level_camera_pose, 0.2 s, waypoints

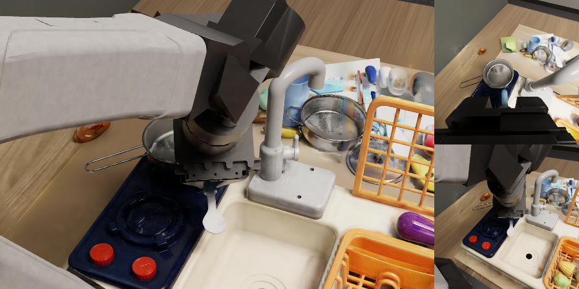R -9 476 495, -9 76 64, 99 3 10, 13. Camera 543, 0 65 76, 100 0 0
R498619374491576564599503510013

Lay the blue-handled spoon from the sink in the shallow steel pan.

R495612385496569573600501504000
